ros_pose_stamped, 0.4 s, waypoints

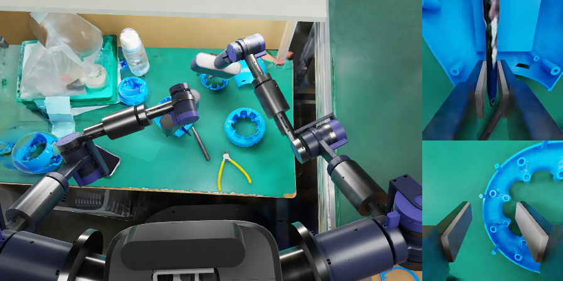R 665 -24 41, 30 30 -91, -9 -94 -34, 43. L 456 67 49, 7 8 -99, 73 -69 -1, 10. Camera -43 -41 1267, 34 0 -94, -4 -100 -1
right_pose: {position: {x: 0.6648, y: -0.0242, z: 0.0405}, orientation: {x: -0.974, y: 0.070, z: -0.140, w: 0.166}}
right_gripper: {position: 0.0426}
left_pose: {position: {x: 0.4562, y: 0.0667, z: 0.0493}, orientation: {x: -0.917, y: -0.396, z: -0.047, w: 0.024}}
left_gripper: {position: 0.0100}

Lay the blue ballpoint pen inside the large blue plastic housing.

right_pose: {position: {x: 0.6690, y: -0.0196, z: 0.0278}, orientation: {x: -0.974, y: 0.065, z: -0.139, w: 0.166}}
right_gripper: {position: 0.0000}
left_pose: {position: {x: 0.4560, y: 0.0665, z: 0.0374}, orientation: {x: -0.918, y: -0.392, z: -0.047, w: 0.024}}
left_gripper: {position: 0.0233}
